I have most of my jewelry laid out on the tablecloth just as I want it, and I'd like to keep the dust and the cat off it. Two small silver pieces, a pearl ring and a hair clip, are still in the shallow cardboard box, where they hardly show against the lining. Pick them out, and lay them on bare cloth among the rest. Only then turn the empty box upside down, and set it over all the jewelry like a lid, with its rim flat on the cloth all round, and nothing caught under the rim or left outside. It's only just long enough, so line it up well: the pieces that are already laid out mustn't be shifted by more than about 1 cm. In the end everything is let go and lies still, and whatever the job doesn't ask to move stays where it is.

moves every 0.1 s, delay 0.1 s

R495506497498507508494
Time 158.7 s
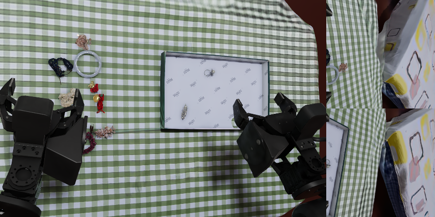C572 R607662268488559580599498516105e621655152 L493661271512557581599501485105e476656157

R491513493496513515494
R487518491495516519490
R490518491494517518492
R493522489493517518489
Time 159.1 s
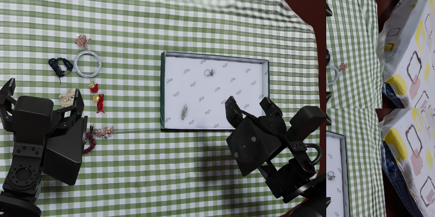C572 R602666266490560580597522495095e612654148 L493661271512557581599501485105e476656157

R492524489493516517492
R481533483487509506482e500495490
R472540478482503495485e499503505
R466539480482500492476
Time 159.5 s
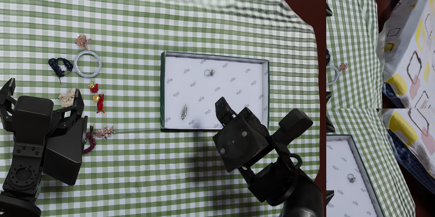C572 R597679259499572569593526473076e611653144 L493661271512557581599501485105e476656157

R464538481483500493483
R468540484482500493476e497509521
R473543487482500493483e500510527
R484537494486500494482
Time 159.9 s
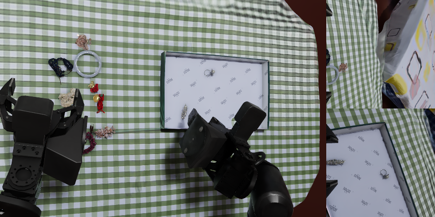C572 R587693252509586550594510467052e609655150 L493661271512557581599501485105e476656157

R491531498489500495489
R496516501494500497494e502504514
R497504502e505502507
hold
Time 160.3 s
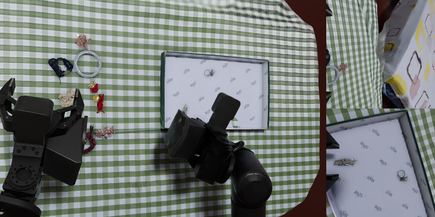C572 R584703251514591538594500466039e608657157 L493661271512557581599501485105e476656157

hold
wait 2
R501503501
R501505502500499500500
R501505503e520501507
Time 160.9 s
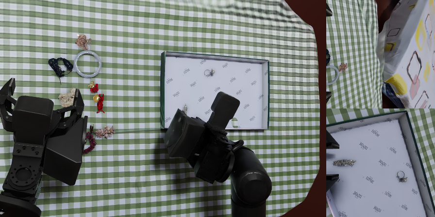C572 R584704251514591538594500467039e610658158 L493661271512557581599501485105e476656157

R501504503e525500509
R502504503
R501505503500498500500
R501505503e516499507
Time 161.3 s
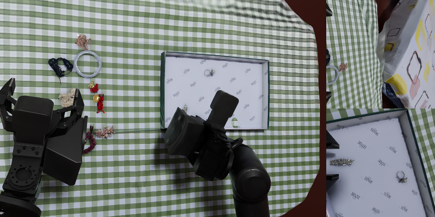C572 R585705253514591539595500468039e616658160 L493661271512557581599501485105e476656157

R501504502e518499508
R501504503
R500505503
R501505503500499500500
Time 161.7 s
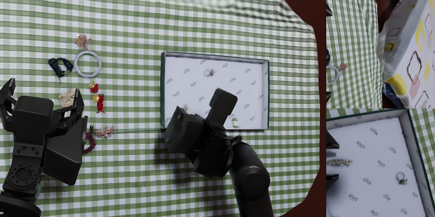C572 R585707254513591539595500468039e621657163 L493661271512557581599501485105e476656157

R501504502e513498507
R501504503e515498507
R501505503
R500506502500499500500
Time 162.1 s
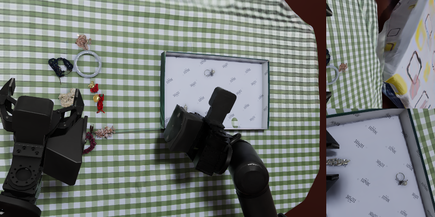C572 R585709255513591539595500469039e625657165 L493661271512557581599501485105e476656157

R501504501
R501504501
R500505501e508499504
R500506500e509498504
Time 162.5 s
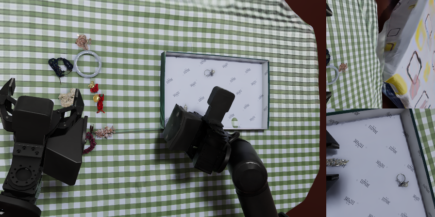C572 R586711255512591539595500469039e625657165 L493661271512557581599501485105e476656157

R500506500
R499506500
R500506500
R500506500
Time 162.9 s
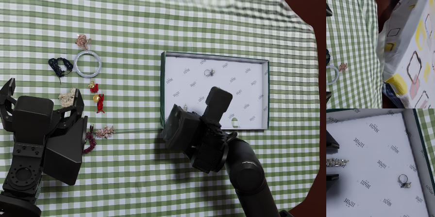C572 R585713255512591539595500470039e627657166 L493661271512557581599501485105e476656157

R500505500
R500504500
R500504500e506499503
R500505500e507498503
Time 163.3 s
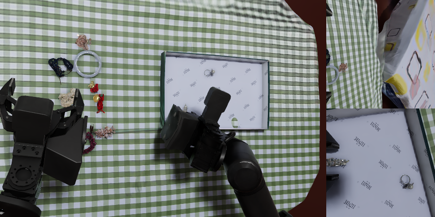C572 R586715255512591539595500469039e627657167 L493661271512557581599501485105e476656157

R500505500
R500500500
R500500500
hold
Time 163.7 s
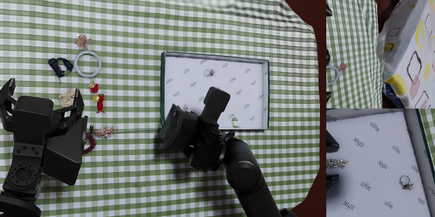C572 R585715256512591539595500470039e629656168 L493661271512557581599501485105e476656157

hold
R500500500501500500493
R500499500501500500493
R500499499500500500468
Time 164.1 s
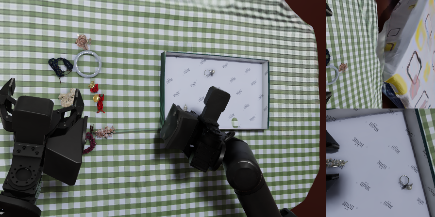C572 R585715256513591540595500470036e629656168 L493661271512557581599501485105e476656157

R500499499500500500471
R500498499500500500482
R501499499500500500494
R500499500500500500494
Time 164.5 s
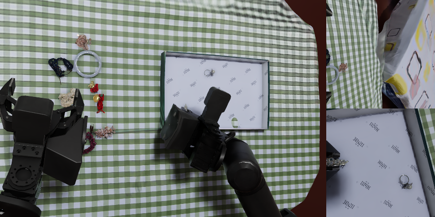C572 R585715255513591539595500470012e629656167 L493661271512557581599501485105e476656157

R500499500500500500494
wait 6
R500485500500499500490
R500470500501498500490
R497455502503492501490
R494448502504486501490
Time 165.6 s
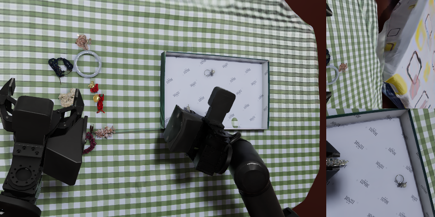C572 R585707255511591539596500473012e630656168 L493661271512557581599501485105e476656157

R482464503505486500490
R471484503505488500490
R464494498502489500490
R463497498502490500490
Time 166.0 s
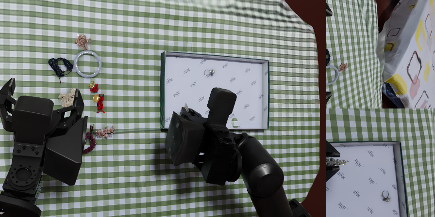C572 R577695255503589546600501491012e631656172 L493661271512557581599501485105e476656157

R462501499502490500490
R461503497502490501490
R475501498501493501490
R475501497501493500490
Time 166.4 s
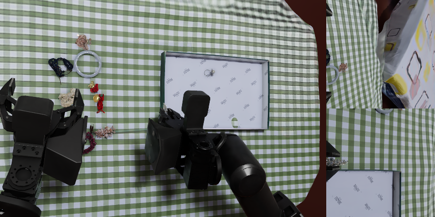C572 R563695255497588548600502504012e626658177 L493661271512557581599501485105e476656157

R469502499502492499490
R460503497502490500490
R475502498501493500490
R476503498501493500490
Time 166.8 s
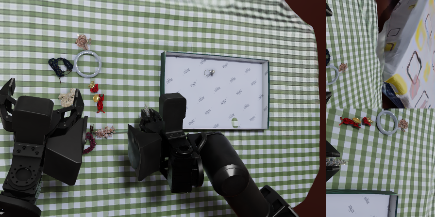C572 R551696254492586550599501515012e621659181 L493661271512557581599501485105e476656157

R469506498502491500490
R462506496502489501490
R475517498502489500490
R488525499502490500490
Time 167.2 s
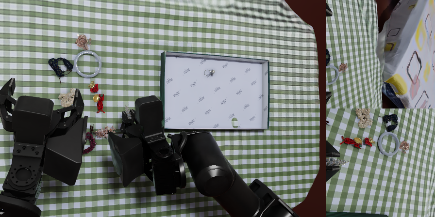C572 R539698254484585550596502527012e617659185 L493661271512557581599501485105e476656157

R497527499502493498490
R499517499501496499490
R499514499500497500490e510496511
R501514500501498499490e511496512
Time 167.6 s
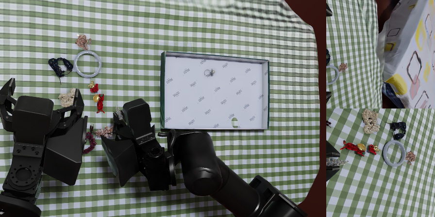C572 R536706253480584551593501536012e620658188 L493661271512557581599501485105e476656157

R502514500501497498490
R500510499
R501508500
R501507500
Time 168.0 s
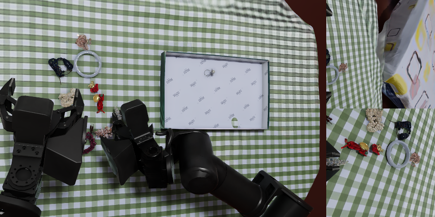C572 R536711253479584551592500538012e622657190 L493661271512557581599501485105e476656157

R501508500
R501508500
R501508499e505498505
R501506499e505498506
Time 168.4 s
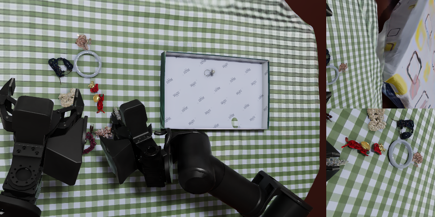C572 R536713253479584551593500538012e622657191 L493661271512557581599501485105e476656157

R502504500500499500514
R501502500500500500510
R501501500500500499507
hold
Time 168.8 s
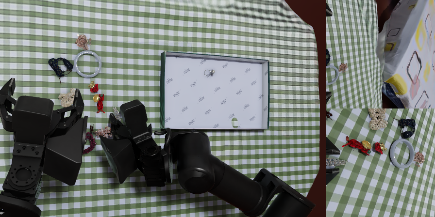C572 R536714254479583551592500538021e623657192 L493661271512557581599501485105e476656157

hold
hold
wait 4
R500487500
R500475500
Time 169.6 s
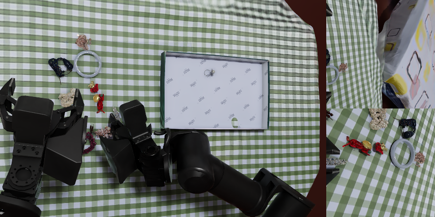C572 R537714253480584550592499539021e623657193 L493661271512557581599501485105e476656157

R499459503501493500500
R501451503501486499500
R519458515502482498500
R536471524502480498500
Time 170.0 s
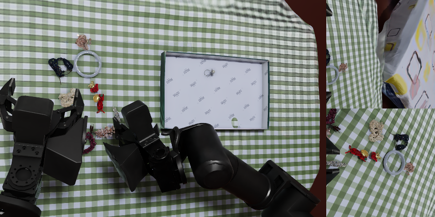C572 R538697252471585544583499555021e629653199 L493661271512557581599501485105e476656157

R551485530502482496505
R554493531502484496505
R555497530502484496505
R556498529503484496500
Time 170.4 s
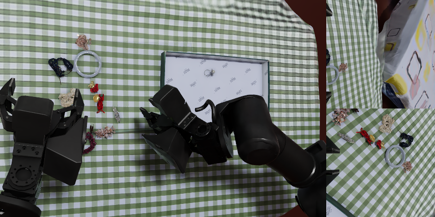C572 R555695260464586536568497574025e644642208 L493661271512557581599501485105e476656157

R555499526502484496500
R554499524501484495500
R554499525502483495500
R555500525502483496500
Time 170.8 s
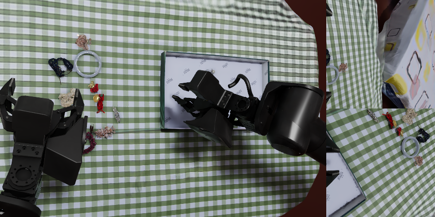C572 R575694270459587527547494588027e661624212 L493661271512557581599501485105e476656157

R556502524501484496506
R556502524500484495506
R553508523500483495506
R551513523501482496500e503496498
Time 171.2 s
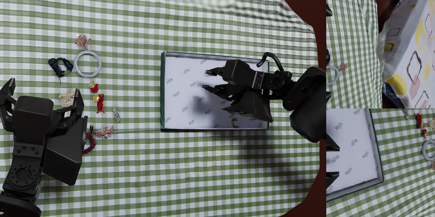C572 R596695279457589516521492597032e669612211 L493661271512557581599501485105e476656157

R534523513500486497500e496507502
R517530506499490497500
R502520499499494499500
R501508499
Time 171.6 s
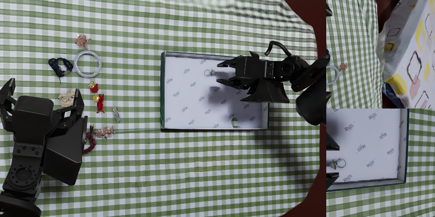C572 R607703284459591508502491600033e668613212 L493661271512557581599501485105e476656157

hold
hold
hold
R500503500
R499505501500499500500
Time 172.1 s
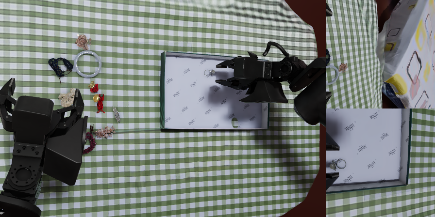C572 R607704284459591508501491600033e667614213 L493661271512557581599501485105e476656157

R498506501
R498506500499498500500
R498506501
R498506502500498499500
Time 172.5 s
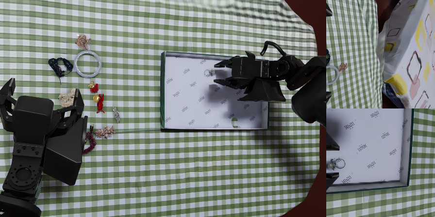C572 R607706284458591507500492600033e666615214 L493661271512557581599501485105e476656157

R498506502
R497505502
R498505502500499500500
R498506501
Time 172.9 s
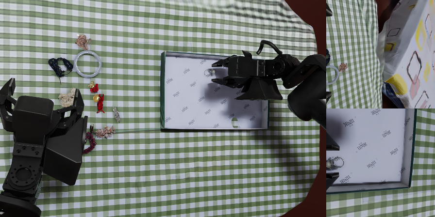C572 R606709285459591507498492600033e664616215 L493661271512557581599501485105e476656157

R499507501500498500500
R498507500
R499506500
R500507499
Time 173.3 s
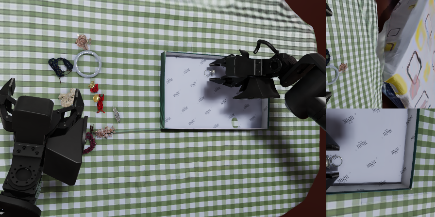C572 R605711286459591506496491600034e663618216 L493661271512557581599501485105e476656157

R500506499
R500507499
R499507499
R500506499
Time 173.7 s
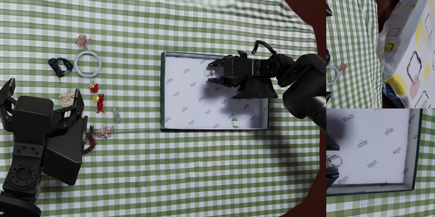C572 R605713286459591506496491600034e662619216 L493661271512557581599501485105e476656157

R500505499
R500505500
R499506499
R500500500
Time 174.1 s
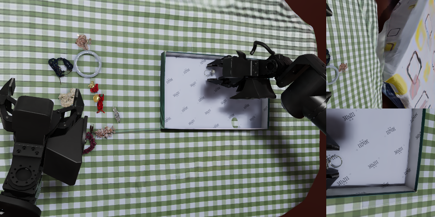C572 R605715286458591506496491600035e661619216 L493661271512557581599501485105e476656157

hold
hold
hold
R500500500500500500494
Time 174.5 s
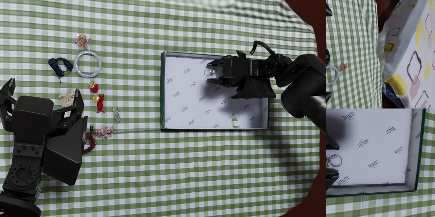C572 R605715286459591506496491600035e661620216 L493661271512557581599501485105e476656157

R500499500500500500494
R500499500500500500475
R500499500500500500477
R500499501500500500485
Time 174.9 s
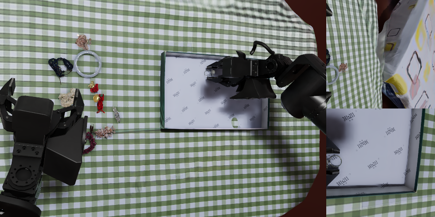C572 R605714286459591506496492600022e661619216 L493661271512557581599501485105e476656157

R500499501500500500490
R500499501500500500490
R500500500500500500490
hold
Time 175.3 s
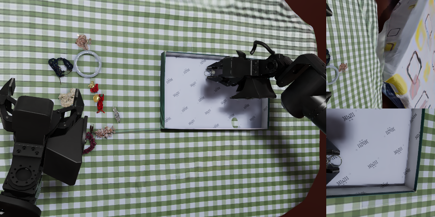C572 R605714286459591506496492600020e662619216 L493661271512557581599501485105e476657157

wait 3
R500485500 L495499501498498498485
R500471500 L491499503497496497485
R498461502501502502490 L489496505498496497474
R496460502501503503490 L491498503497497497482e496502516
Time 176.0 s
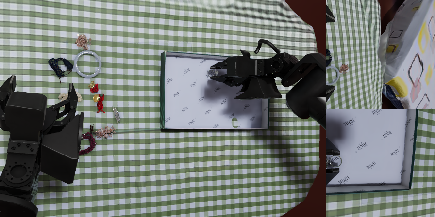C572 R606708285459591505497493600020e664616215 L491661271511559580599498488089e478658161

R495462500501503502490 L491498503498497497489e483498513
R483473496501503502490 L485499504497496498482
R470484491500503503490 L486499504497496498484
R465490488499502503490 L488499504498496498489
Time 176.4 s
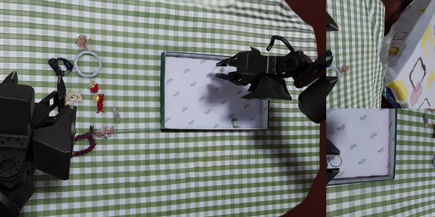C572 R602696285457590508503492600020e668612213 L488660272511562578599493492067e474658166

R464495487500502502490 L490500503497497498482
R464498487500502502490 L491500502497497498484e485496508
R462500485499501503490e490517502 L489499503497497498490e487496507
R463500486499502503490e488519502 L490500503497497497482
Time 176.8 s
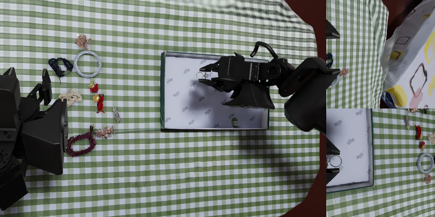C572 R588694280455589510507493599020e665615215 L485660273509565576599490497047e470657170

R463501485500503503490 L490499504498497497484
R463500485500502502490 L491499503497497498489e478491499
R462500485499502502490 L491499503497497498482e470487495
R462499486499502503490 L492503501497498498484
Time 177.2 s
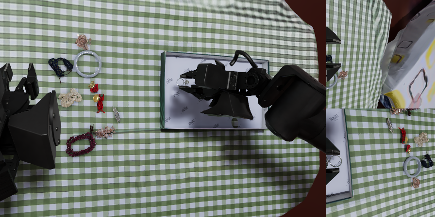C572 R574695275453588512512493599020e660621217 L481659274508567574599486502028e464655172

R463500486499502503490 L493502500497498498490
R477500491 L495501501498498499500e478488494
R476499490500501502490 L495500502498498498484e474485494
R471500490500502502490 L495502500497498498485
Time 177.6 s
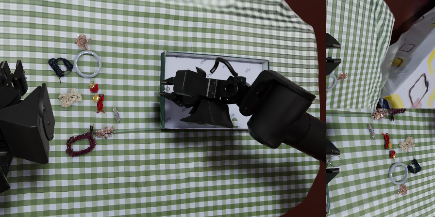C572 R562695271451587513515494599020e653627219 L478659275508569572598483505011e456651171

R462499484499501503490 L493501501497497498493
R463500486499503502490 L496500501e487491499
R463500485499503503490 Le488492497
R462500485499502503490 L501502499
